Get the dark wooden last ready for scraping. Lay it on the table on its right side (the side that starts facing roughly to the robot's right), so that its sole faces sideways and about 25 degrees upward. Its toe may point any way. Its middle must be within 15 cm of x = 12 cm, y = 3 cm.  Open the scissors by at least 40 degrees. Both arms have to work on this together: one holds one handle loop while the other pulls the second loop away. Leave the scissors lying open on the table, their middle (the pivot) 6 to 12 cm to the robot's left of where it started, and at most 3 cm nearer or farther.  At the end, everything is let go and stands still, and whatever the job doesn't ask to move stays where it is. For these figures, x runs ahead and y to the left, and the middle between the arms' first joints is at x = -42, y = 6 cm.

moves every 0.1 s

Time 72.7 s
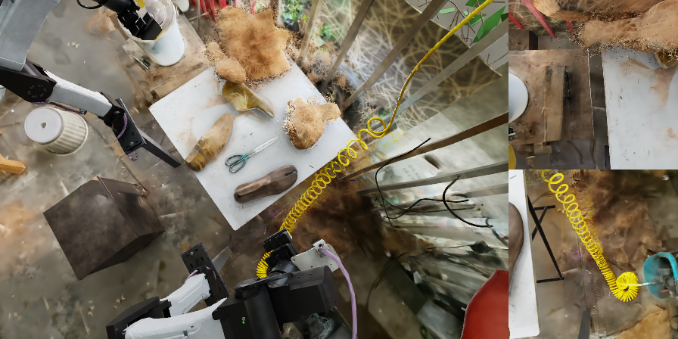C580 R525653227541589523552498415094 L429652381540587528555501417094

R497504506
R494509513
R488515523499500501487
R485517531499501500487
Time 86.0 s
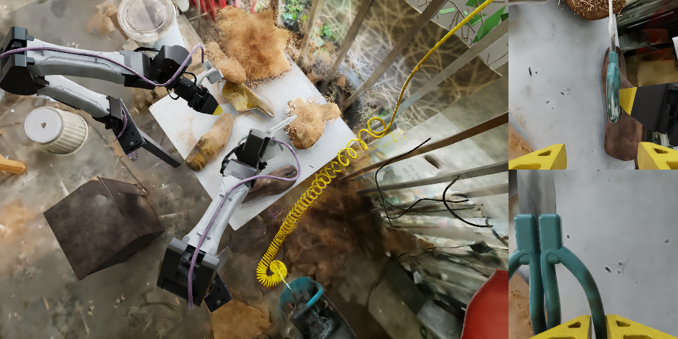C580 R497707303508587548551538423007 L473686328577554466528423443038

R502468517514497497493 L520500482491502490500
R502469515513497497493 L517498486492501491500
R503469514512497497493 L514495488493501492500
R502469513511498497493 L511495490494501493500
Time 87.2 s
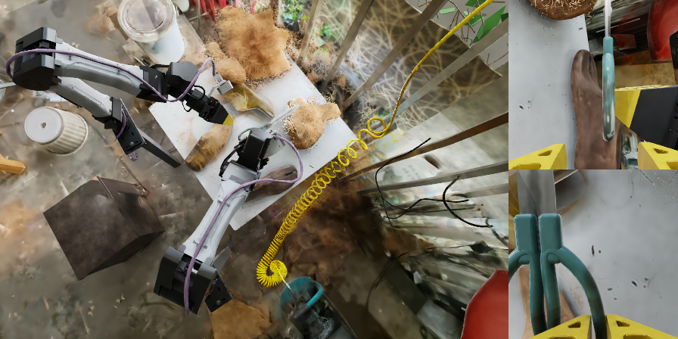C580 R498699307508581558554546429007 L481689321582541460519414453038

R501498502 L501498498
L500499498
L500500498
hold
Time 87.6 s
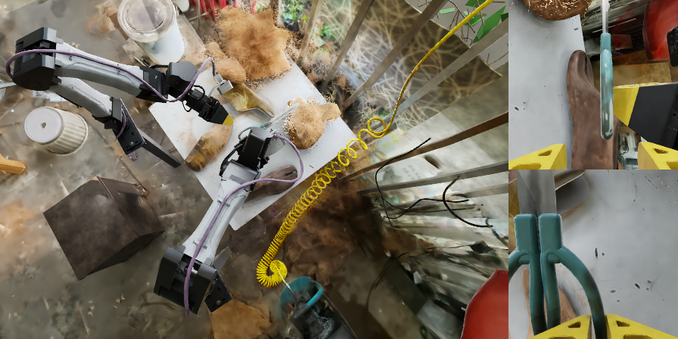C580 R498698308508581559554546429007 L481688320582539459518413453038

R500502500
R500502500
R500502500
R500502499
R500502499
R499502499
R499502499 L503502498
R500502499 L507503496501501501500
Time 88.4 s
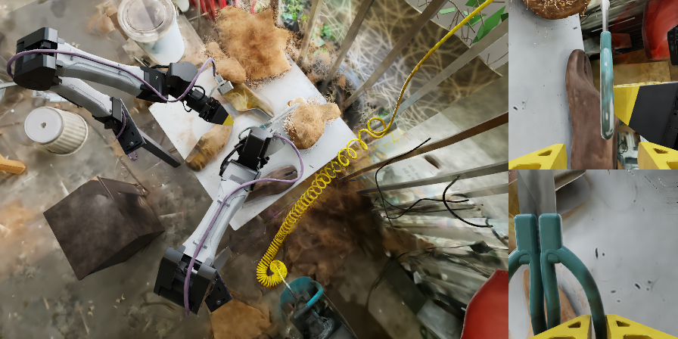C580 R498698308508580559554546429007 L481689320582539458518413453038

R500502499 L514504492501502501500
R500502499 L519501491501502501500
R499502499 L521494492
R500502499 L520491494
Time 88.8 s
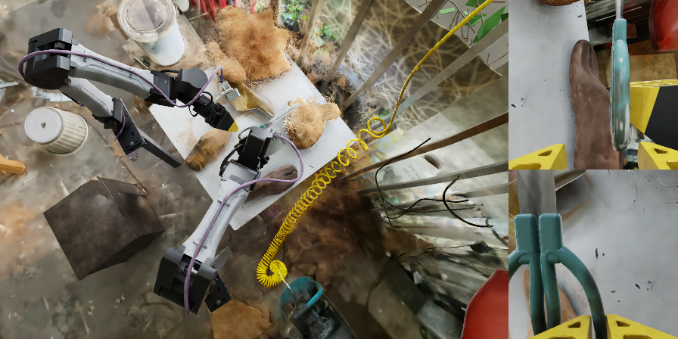C580 R498698308508580559554546429007 L485693316579542455519414453038

R499502499 L517493496
R500502499 L516494498
R500502500 L515493499501499497500
R500502499 L515491500501499497500
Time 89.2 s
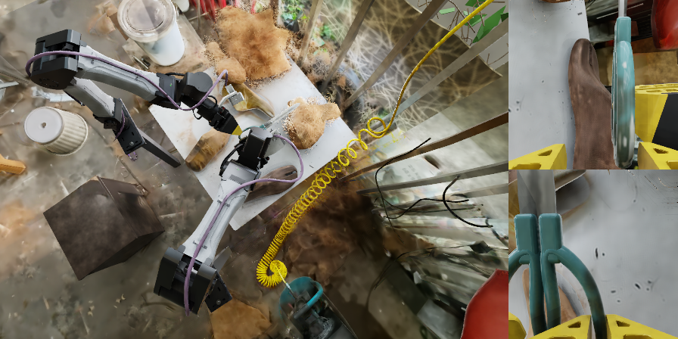C580 R498698308508580559554546429007 L487694314578543455520414453038

R499502500 L516490499501498496500
L515491498501498496500
R500502499 L513491499501498497500
R500502499 L511490501501498497500
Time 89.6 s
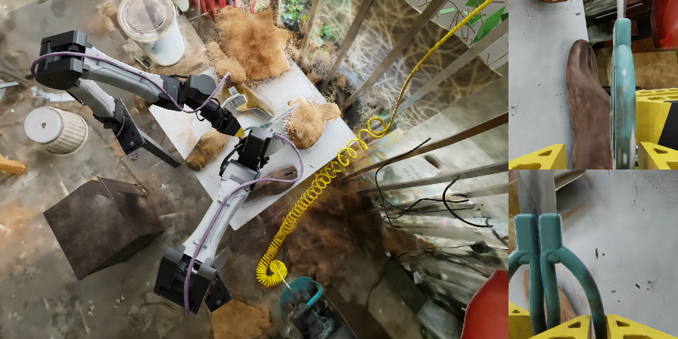C580 R498698308508580559554546429007 L489695313578543455520414453038

R500502499 L510489503501498497500
L508489503501498497500
L508490503501498497500
L508490503501498497500
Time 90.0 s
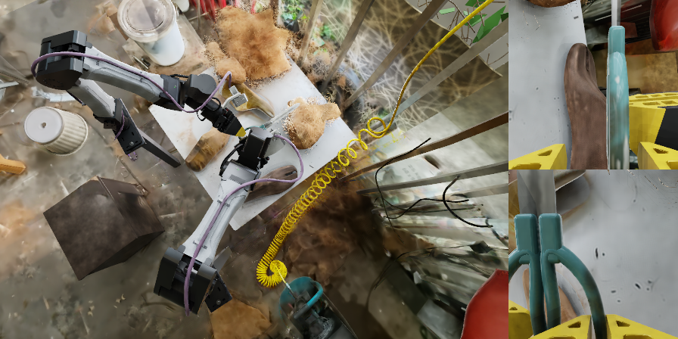C580 R498698308508580559554546429007 L490694313579542455519414452038

L506492502
L504496502
hold
hold
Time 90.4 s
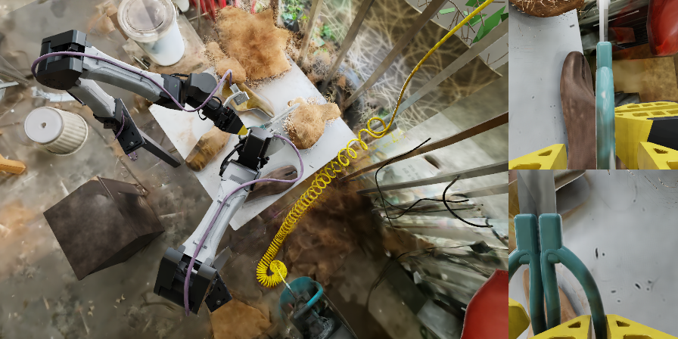C580 R498698308508580559554546429007 L491692314580541456518414452038

hold
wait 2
L500499500500500500462
L500499500500500500462
L500500500500500500485
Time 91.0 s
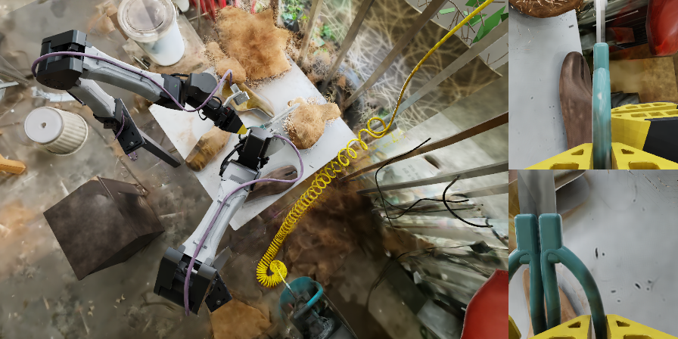C580 R498698308508580559554546429007 L492692314580541456518414452009

L499500500500500500492
L499500500500500500492
L499500500500500500492
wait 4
R501502499500497498493
R503503498500495497493
R507504496501489494493
R510505495502484491493
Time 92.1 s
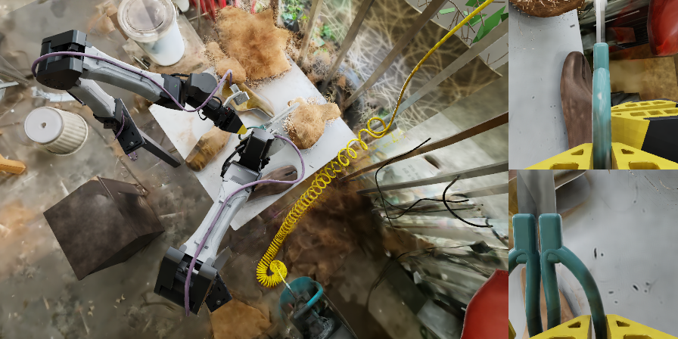C580 R499699307507580560558546432007 L491692314580541457518414452009

R514506494503480488493
R516506494504477487493
R518505495504476486493
R518505496504475485493
